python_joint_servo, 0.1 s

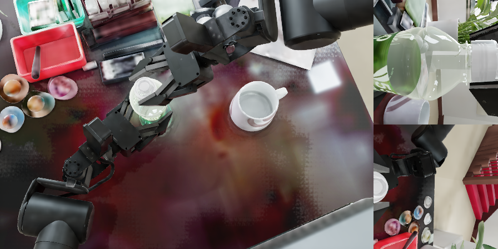R joints -93 -39 125 -105 -68 -7 18, 382 46 216, -2 87 -50, 100 2 0, 40. L joints -2 29 -34 -82 19 -17 -36, 386 29 82, 40 -90 -17, -91 -41 0, 62. Camera 160 47 874, 20 -7 -98, -35 -94 0
right.servo_j([-1.623, -0.689, 2.182, -1.831, -1.183, -0.118, 0.311])
right.gripper.move(0.040)
left.servo_j([-0.043, 0.514, -0.591, -1.435, 0.324, -0.291, -0.634])
left.gripper.move(0.062)

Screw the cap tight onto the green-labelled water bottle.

right.servo_j([-1.599, -0.761, 2.179, -2.047, -1.279, -0.038, -0.122])
right.gripper.move(0.029)
left.servo_j([-0.042, 0.515, -0.594, -1.435, 0.320, -0.290, -0.633])
left.gripper.move(0.022)
